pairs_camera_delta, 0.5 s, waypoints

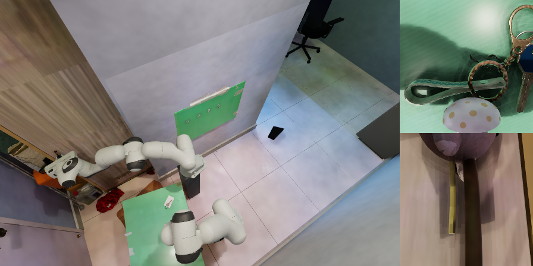R -971 165 1370, -61 -51 60, -77 56 -31, 9. L -153 696 1451, 6 32 95, -99 -8 9, 67. Camera 1671, 0 -50 -86

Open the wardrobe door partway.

R: position x=-2 y=-1 z=+2 rotation rx=-0.8 ry=+0.5 rz=+0.1 grip=-4 | L: position x=+6 y=+3 z=-2 rotation rx=-0.3 ry=+1.6 rz=+2.0 grip=+3
